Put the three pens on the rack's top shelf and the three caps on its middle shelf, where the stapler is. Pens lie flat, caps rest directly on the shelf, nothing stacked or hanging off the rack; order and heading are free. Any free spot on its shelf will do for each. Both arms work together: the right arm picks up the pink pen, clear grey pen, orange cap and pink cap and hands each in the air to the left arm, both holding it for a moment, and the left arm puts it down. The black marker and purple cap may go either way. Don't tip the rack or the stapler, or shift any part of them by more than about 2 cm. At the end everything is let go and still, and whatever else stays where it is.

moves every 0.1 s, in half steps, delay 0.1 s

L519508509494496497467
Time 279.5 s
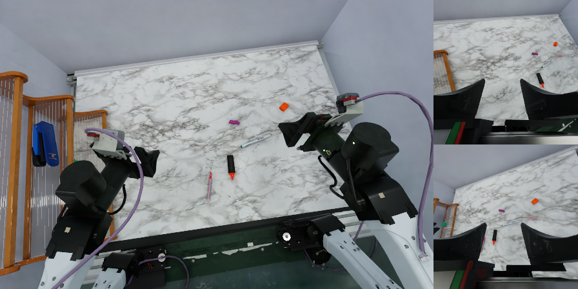C574 R554631303467541585591536518085 L448641287522543588597484484085

L540518518490494496467
L563528526486490496476
L574522532487486494500
L569502539493480493500
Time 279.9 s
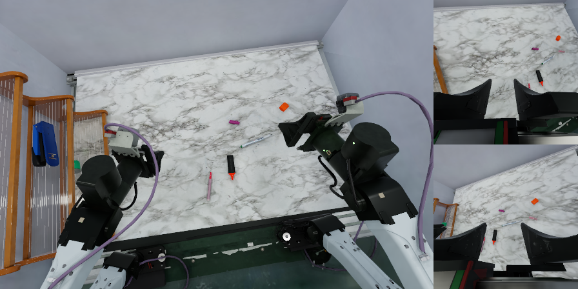C574 R554631303467541585591536518085 L457650288522553582597483485053

L568488541501476494500
L569488537503474494500
L570492533505474495500
L572490530507474495500
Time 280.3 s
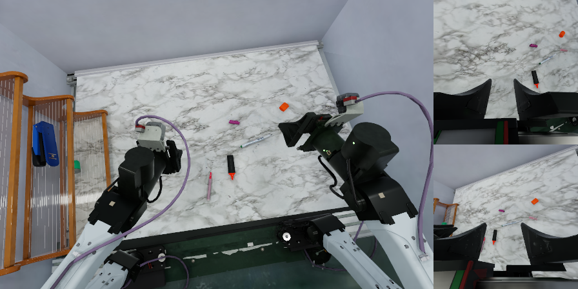C574 R554631303467541585591536518085 L469655290517559579598483491053

L573488528511474496500
L575484526513474494500
L578484520515476494500
L578486518517476493500
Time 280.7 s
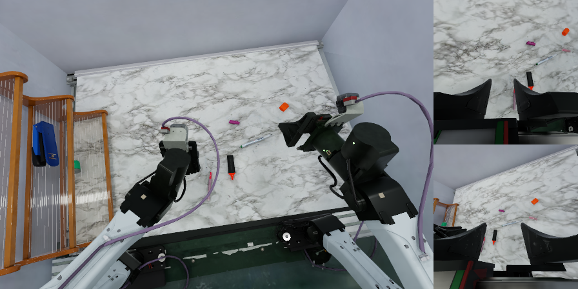C574 R554631303467541585591536518085 L481660289511561579599486497053

L577486514517476493500
L578486508519476493500
L580484505521478493500
L579484502523478494500
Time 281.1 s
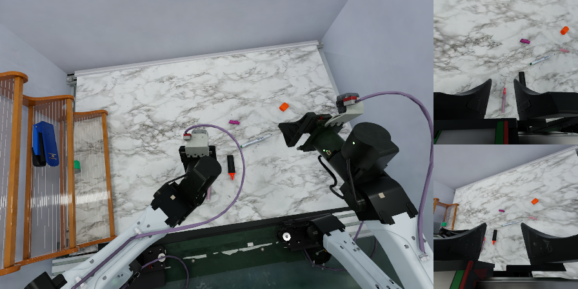C574 R554631303467541585591536518085 L494664287506559581599488501053

L578486496524480492500
L576488492526480492500
L573488487526480492500
L562500492521482495500
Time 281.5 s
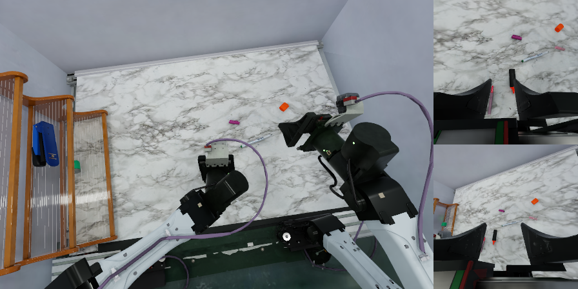C574 R554631303467541585591536518085 L506668282503554584599490503053

L547508499519484497500
L534512505516484499500
L525508508514486498500
L527498508513488496500
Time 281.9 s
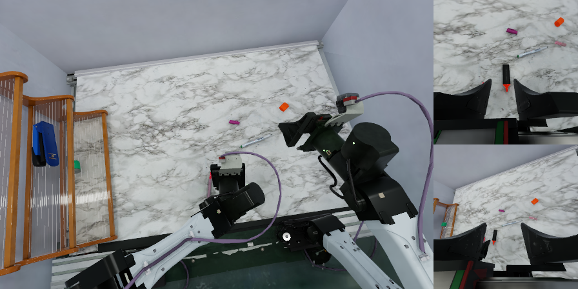C574 R554631303467541585591536518085 L511675279498552586600494505053

L522492512513490496500
L516490515511490496500
L512492514511492498500
L510494512508494499500
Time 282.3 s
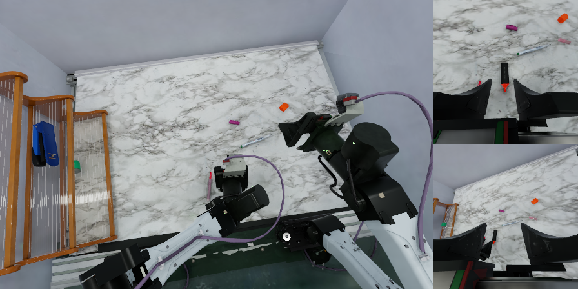C574 R554631303467541585591536518085 L512678279497551586600495507053

L512494512508494499500
L512494512508494499500
L512492512508494499500
L512486512509494497500
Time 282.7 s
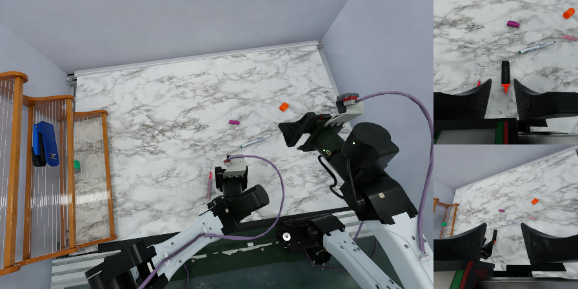C574 R554631303467541585591536518085 L512681279495552585600498507053

L514480512509494495500
L512476512509494495500
L512476512509494495500
L510478512509494495500
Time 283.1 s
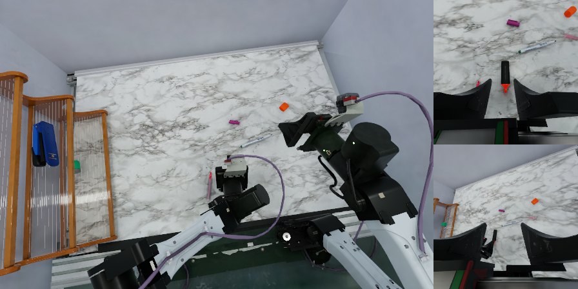C574 R554631303467541585591536518085 L513681279495552585600497507053

L510480512509494497500
L509482509509496497500
L503490505506496499500
L498496502
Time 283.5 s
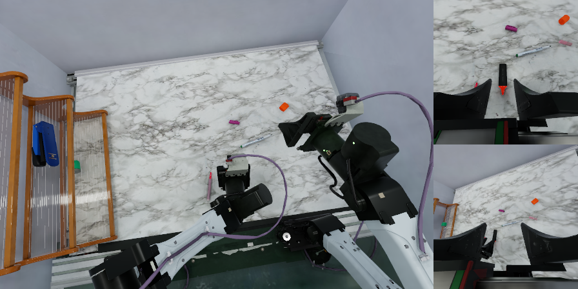C574 R554631303467541585591536518085 L514678281495549587600495509053

hold
hold
hold
hold
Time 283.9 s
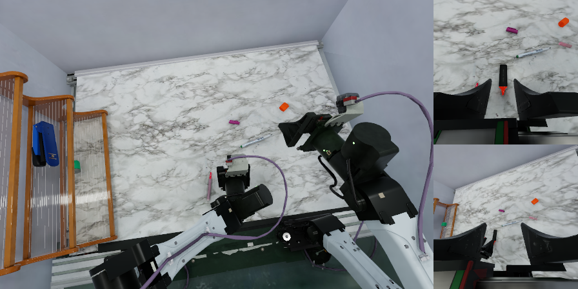C574 R554631303467541585591536518085 L514678281494548587599495510053

L501506504
L501510508498500502500
L502512512498498502500
L501512516497498504500
L501510518
L497510520497496504500
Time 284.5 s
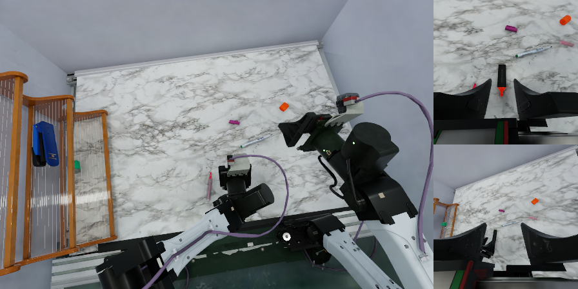C574 R554631303467541585591536518085 L516680282493548587599496510053

L493508517
L491510517
L486514514497496504500
L486518514497496504500
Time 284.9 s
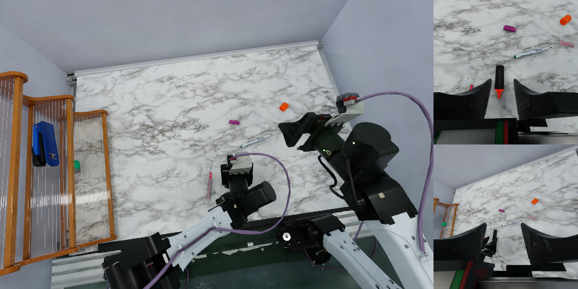C574 R554631303467541585591536518085 L516681283493549587599497510053

L485522516497496504500
L487516516
L491512517498496502500
L494510515
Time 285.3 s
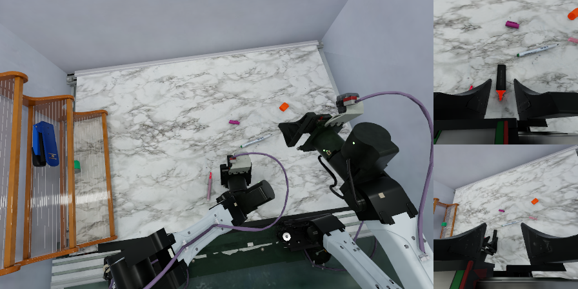C574 R554631303467541585591536518085 L515685283491550586599499511053

L496510514
L492514511497498504500
L492516511
L492512511
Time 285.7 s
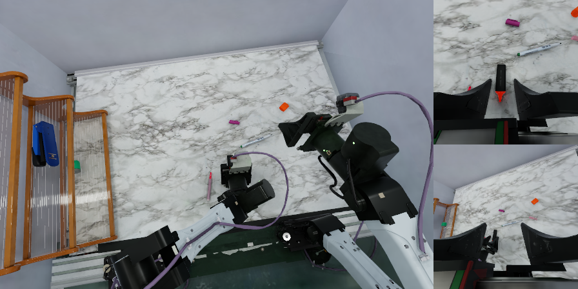C574 R554631303467541585591536518085 L516687284490550586599501511053

L492512511497498504500
L494512511
L494512511
L490516511497498504500
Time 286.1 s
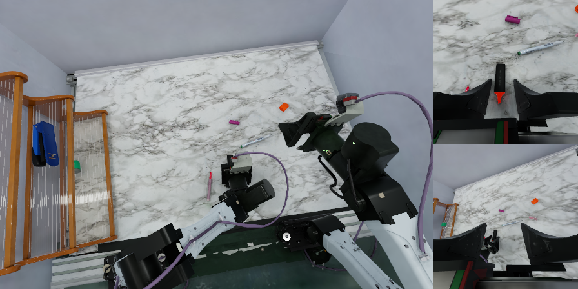C574 R554631303467541585591536518085 L516689284489550586599502511053

L491518509
L491520509495498505500
L489520506495498505500
L485518504493498505500
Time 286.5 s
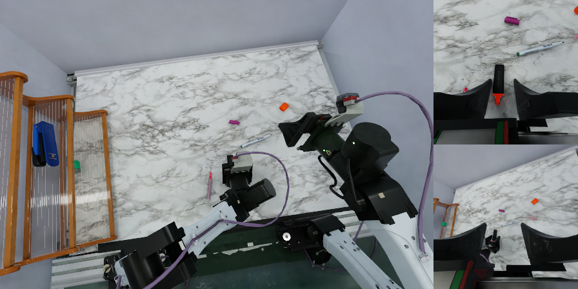C574 R554631303467541585591536518085 L517689285489549586599501512052

L482520501493500505500
L482520501493500505500
L482520501493500507500
L482520499493500507500
L500500500500500500500
